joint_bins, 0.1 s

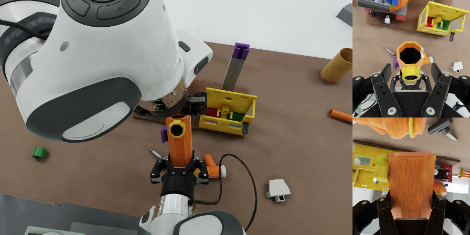R joints 32 -13 34 -143 -76 136 -68, 333 20 167, 84 6 -54, -14 98 -12, 59. L joints -53 -20 1 -118 6 113 -58, 369 44 321, 22 -12 -97, 13 -98 16, 74. Camera 140 4 763, 45 8 -89, 19 -98 1

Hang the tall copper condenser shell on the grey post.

128 128 128 128 128 128 128 56 129 128 128 128 127 127 128 217
